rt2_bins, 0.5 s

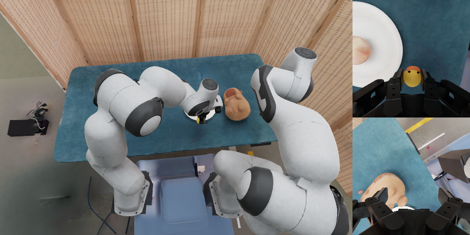R 300 -387 307, 0 0 -100, -90 43 0, 85. L 345 -115 95, 3 1 -100, -98 -19 -3, 29. Camera -193 20 1086, 48 0 -88, 2 -100 1

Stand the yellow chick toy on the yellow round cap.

0 128 128 128 128 128 128 0 172 161 137 128 128 128 254
